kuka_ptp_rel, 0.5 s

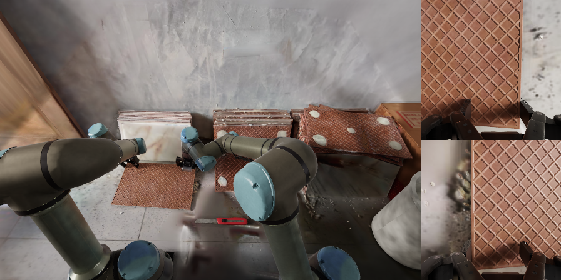R joints 126 -55 92 -136 -88 40, 469 217 28, 9 12 -99, 3 99 13, 70. L joints 106 -70 115 -137 -99 19, 482 545 31, 8 -13 -99, 5 99 -13, 70. Camera -128 58 930, 67 4 -74, 4 -100 -3

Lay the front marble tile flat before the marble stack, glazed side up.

R: PTP_REL {A1 0.19, A2 -0.10, A3 0.47, A4 0.12, A5 -0.19, A6 0.35}
L: PTP_REL {A1 0.88, A2 -0.51, A3 1.44, A4 -0.67, A5 -0.02, A6 0.99}
L: GRIP(69.9)
